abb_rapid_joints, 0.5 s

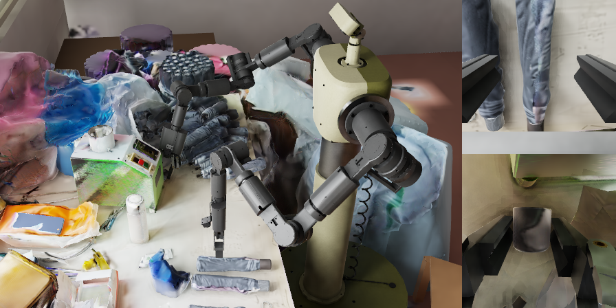R joints -37 75 54 -51 41 74 -55, 627 -264 26, 29 16 -94, 91 -33 23, 36. L joints -130 -86 140 -95 -36 115 -53, 445 255 104, 0 -2 -100, -10 -100 2, 68. Camera 533 1500 1315, -8 -82 -56, -99 10 0
T_ROB_R: MoveAbsJ [-37.1,75.0,53.6,-50.6,40.8,74.2,-55.4], vmax, fine, tool0;
T_ROB_R: g_MoveTo 35.9;
T_ROB_L: MoveAbsJ [-130.0,-85.6,139.8,-94.8,-36.2,114.8,-52.5], vmax, fine, tool0;
T_ROB_L: g_MoveTo 67.7;

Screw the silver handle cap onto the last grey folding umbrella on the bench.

T_ROB_R: MoveAbsJ [-36.1,67.5,54.2,-70.5,45.7,88.8,-41.0], vmax, fine, tool0;
T_ROB_R: g_MoveTo 31.6;
T_ROB_L: MoveAbsJ [-127.6,-86.7,124.1,-102.6,-47.9,105.7,-48.0], vmax, fine, tool0;
T_ROB_L: g_MoveTo 61.4;
